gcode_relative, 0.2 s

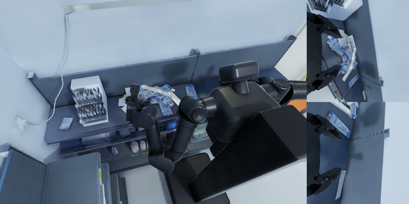R 363 -238 153, 83 13 -54, 17 -98 3, 103. L 267 445 237, 76 -28 -58, -36 -93 -2, 103. Camera -367 512 1027, 59 -14 -80, -23 -97 0

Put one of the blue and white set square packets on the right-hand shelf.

T1 G91 G1 X-8.6 Y18.0 Z-16.4 A1.2 B5.0 C-2.9 S103.0
